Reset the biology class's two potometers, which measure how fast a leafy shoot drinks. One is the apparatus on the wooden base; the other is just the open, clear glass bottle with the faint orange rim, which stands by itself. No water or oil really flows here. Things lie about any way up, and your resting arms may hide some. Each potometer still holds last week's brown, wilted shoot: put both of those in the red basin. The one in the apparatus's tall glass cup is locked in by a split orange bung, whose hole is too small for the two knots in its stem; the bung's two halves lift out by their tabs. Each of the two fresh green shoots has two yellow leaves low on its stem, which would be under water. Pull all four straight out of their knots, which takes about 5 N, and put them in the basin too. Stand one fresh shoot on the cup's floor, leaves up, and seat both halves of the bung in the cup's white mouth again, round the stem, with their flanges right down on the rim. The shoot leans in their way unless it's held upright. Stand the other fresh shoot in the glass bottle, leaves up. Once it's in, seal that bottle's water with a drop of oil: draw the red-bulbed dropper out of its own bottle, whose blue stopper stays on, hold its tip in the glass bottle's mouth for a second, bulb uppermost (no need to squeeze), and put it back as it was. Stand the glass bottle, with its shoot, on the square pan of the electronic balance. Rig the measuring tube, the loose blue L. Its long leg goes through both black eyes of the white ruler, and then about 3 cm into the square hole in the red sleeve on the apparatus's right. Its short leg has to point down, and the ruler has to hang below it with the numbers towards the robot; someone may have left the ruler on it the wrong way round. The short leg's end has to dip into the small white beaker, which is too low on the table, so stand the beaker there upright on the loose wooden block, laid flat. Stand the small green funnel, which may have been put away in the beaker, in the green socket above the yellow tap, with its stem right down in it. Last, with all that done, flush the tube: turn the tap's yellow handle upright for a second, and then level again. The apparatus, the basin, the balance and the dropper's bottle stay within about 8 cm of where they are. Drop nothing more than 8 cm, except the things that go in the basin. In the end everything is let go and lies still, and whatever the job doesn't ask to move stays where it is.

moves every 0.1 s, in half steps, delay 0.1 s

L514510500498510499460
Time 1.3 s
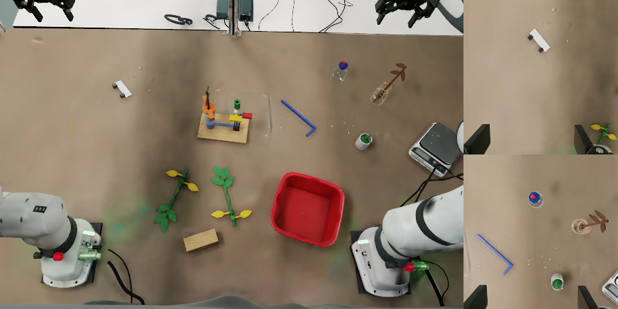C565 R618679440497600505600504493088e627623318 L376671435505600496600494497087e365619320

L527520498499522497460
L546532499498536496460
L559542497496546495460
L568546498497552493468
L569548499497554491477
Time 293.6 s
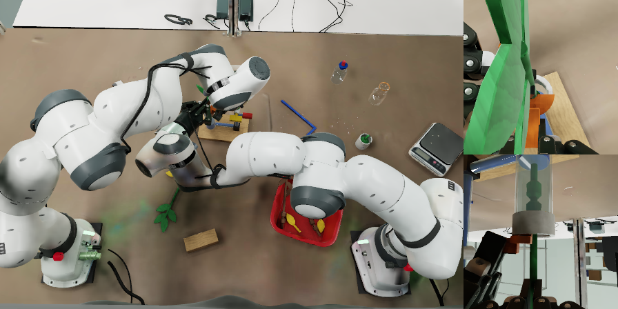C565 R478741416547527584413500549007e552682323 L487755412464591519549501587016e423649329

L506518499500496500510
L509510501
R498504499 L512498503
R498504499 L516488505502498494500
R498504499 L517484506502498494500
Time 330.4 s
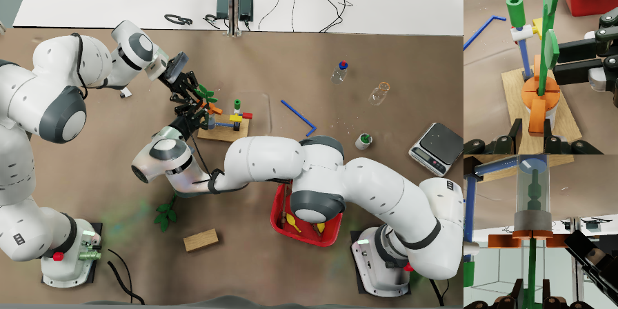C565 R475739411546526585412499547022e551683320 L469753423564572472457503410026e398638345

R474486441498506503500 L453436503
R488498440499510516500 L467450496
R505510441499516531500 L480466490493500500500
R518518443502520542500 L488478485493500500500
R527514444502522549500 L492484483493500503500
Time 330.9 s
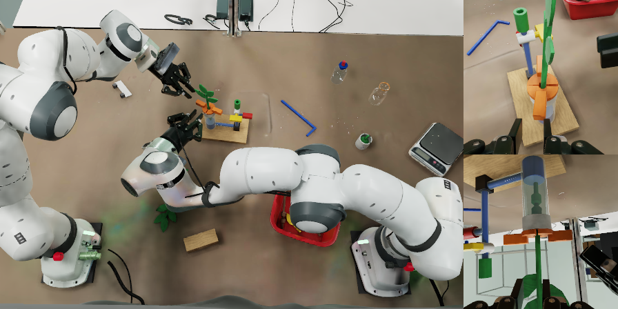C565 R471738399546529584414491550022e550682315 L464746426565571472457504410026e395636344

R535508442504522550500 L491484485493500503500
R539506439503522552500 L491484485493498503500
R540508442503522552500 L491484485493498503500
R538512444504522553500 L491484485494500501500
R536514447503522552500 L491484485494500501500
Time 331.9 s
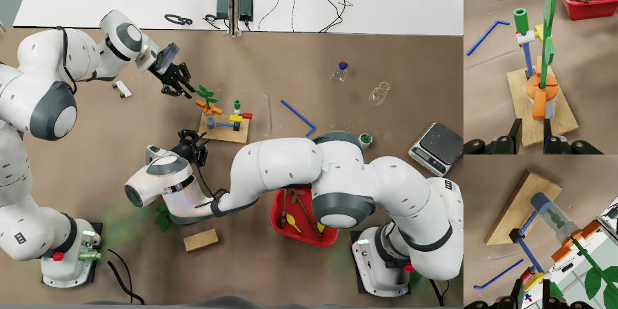C565 R478743379543551574453442567022e557663314 L464746426565571472457504410026e395636344

R519508463501520536500 L493484486494500501500
R516508468500518533500 L491484487
R513510468499518531500 L492486490
R512510470498518529500 L493492493
R511508476498514522500 L494498494
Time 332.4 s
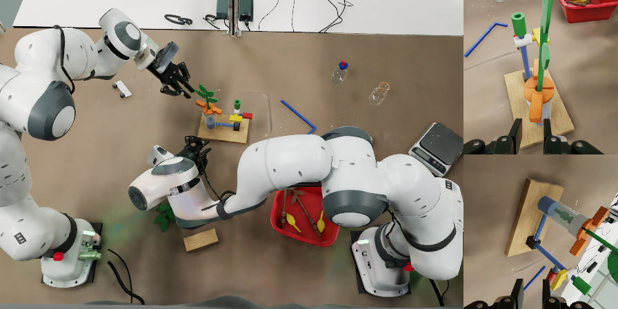C565 R479744372541559570476433570022e561657313 L463744425564570470456502410026e394635344

R509506479498512522500 L497502493
R507506478498512522500 L499504494
R505506477498514522500 L500504496
R506506475498514522500 L500504496
R505506477497512519500 L499504497
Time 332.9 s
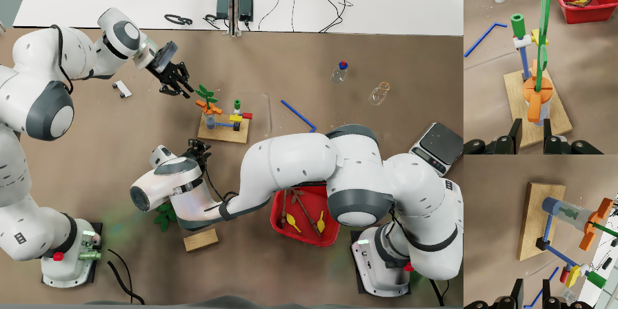C565 R480745369539563567491430571022e562655313 L463743424564570470457502410026e394635343

R506504483496508514500 L499504497
R505502489496504509500
R505500492496502507500
R504502493497502505500
R504502493497502505500
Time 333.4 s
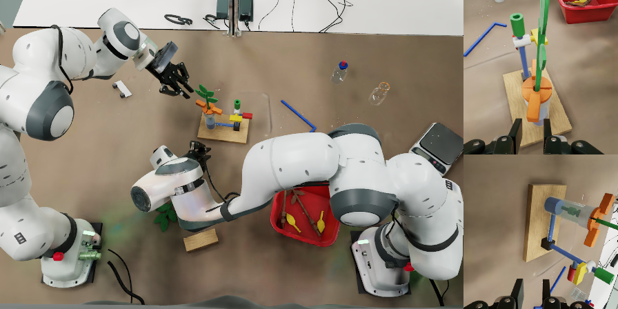C565 R480746367538565566497429571022e563654312 L462744424564570470457501410026e394635343

R504502493497502505500
R504502493495502504500
R503502495495500504500
R503500495495500504500
R503500495
R503500495
R504500493
R504500493
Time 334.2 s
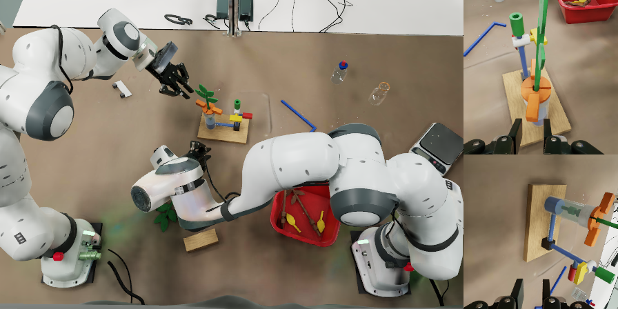C565 R480746367538565566498429571022e563653313 L462744424564570470457501410026e393635343

R503500495
R503500495
R503500495
R502502497
R502502497
R502500497
R501504484497512515500
R498508470499522528500
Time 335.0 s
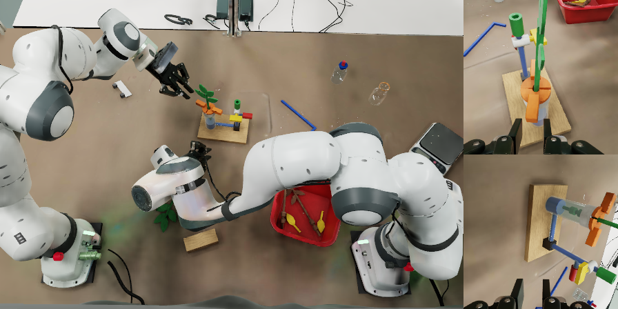C565 R480746367537566566498430571022e564653313 L463744424564570470457501410026e394635343

R495510459499530535500
R495510456498532539500
R493510455500534540500
R492510457500536540500
R491510459498538539500
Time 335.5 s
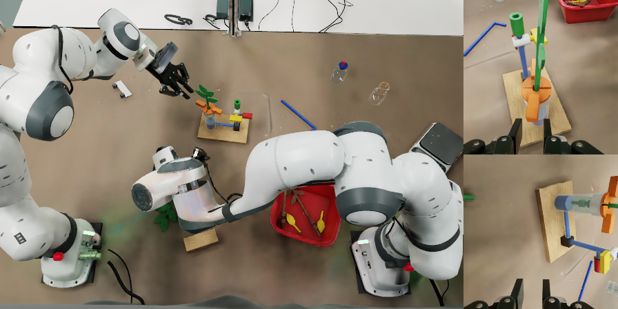C565 R478748361534573559524432570022e565651312 L462744424564570470457501410026e394635343

R488510459498540539500
R485510460497540538500
R483512460498540537500
R479512463496542536500
R476512463496542536500
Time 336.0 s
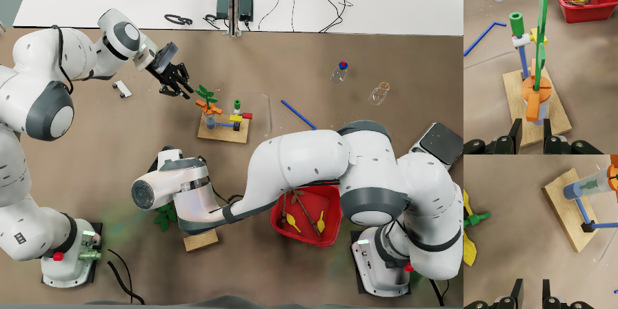C565 R475751353528582550559444558022e566649312 L462744424564571470456501410026e394635343

R473512464496544533500
R471510464496544533500
R467510467494544532500
R461508468494546532500
R456508472493546529500
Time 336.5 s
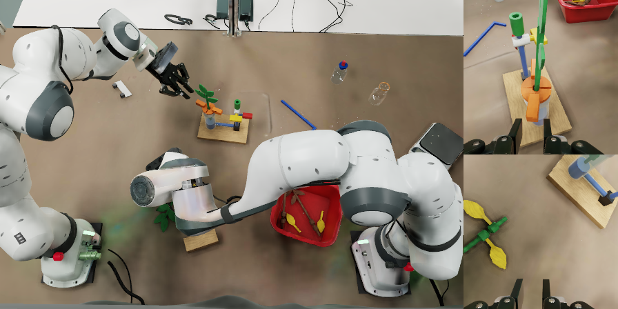C565 R470753345523588541583460540022e566649312 L462744424564571470456502410026e394635343

R452510471493546529500
R446512473493548526500
R440518471493548526500
R435520472491548525500
R432522473492548523500
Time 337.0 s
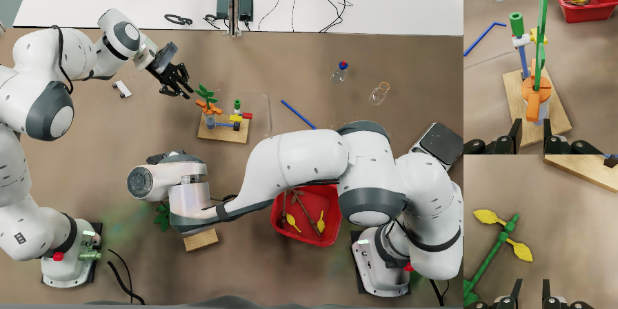C565 R463754340517594531597478514022e566650312 L462744424564571470456502410026e394635343

R429522473490548522500
R428522475491546521500
R443520482493534515500
R446518484494530513500
R450516485494528513500
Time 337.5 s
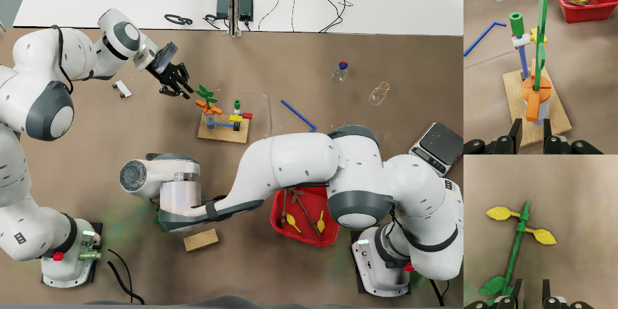C565 R455756335512597522599491488022e562655312 L462744424564571470456502410026e394635343

R452514486494526513500
R458514487495524511500
R468512491496516507500
R469512492497514505500
R469512492497514505500
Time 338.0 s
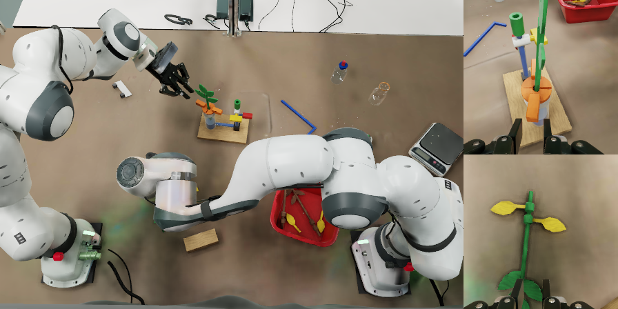C565 R450757334508598517597496475022e560658312 L463744424564571470457502410026e394635343

R466512490496516507500
R466514490496516507500
R469512492497512505500
R475512494500508504500
R481510497
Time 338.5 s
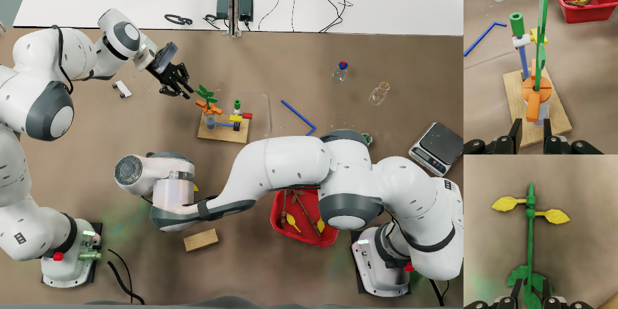C565 R447758332506599515594499466022e559660312 L463744424564570470457502410026e394635343

R483508496
R485508497
R487508499e490520505
R487508499
R487508499
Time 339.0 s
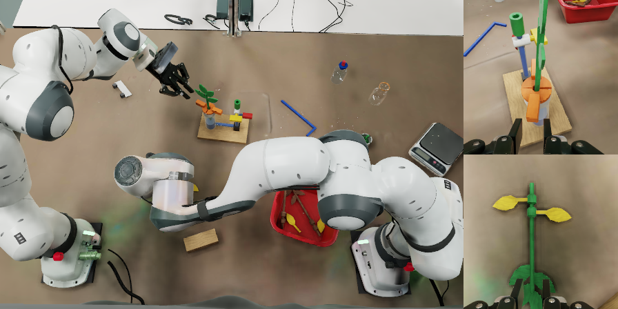C565 R446758332506599515594500465022e559660312 L463744424564570470457502410026e394635343

R487508501
R488508504
R490508505
R493506503
R497502501
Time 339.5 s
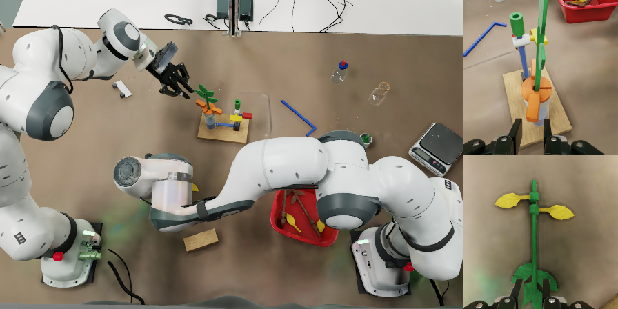C565 R445759332505599515594501465022e558661313 L463744424564570470457502410026e394635343

hold
R503496499
R503496499
R506496499
R506498499
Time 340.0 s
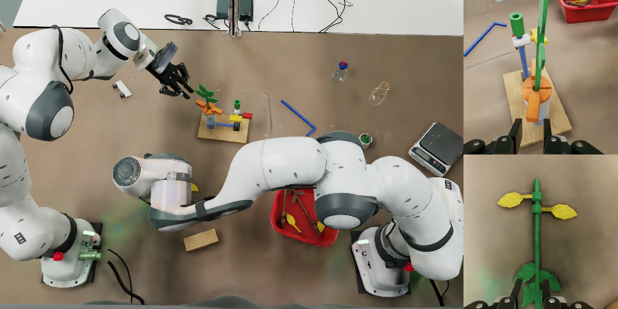C565 R444759332504599515594501465022e558662313 L463744424564570470457502410026e394635343

R506500499
R506500499
R506500499
R506498499
R507528504499500497506
R506558509499500497506
R505562510
R500578514
R496580517
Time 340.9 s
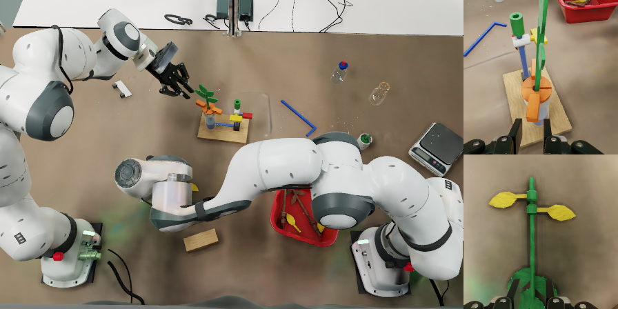C565 R446766333507599514593498464028e556665314 L463744424564570470457502410026e394635343

R495578516
R494562513
R494552513
R494542513
R492536512
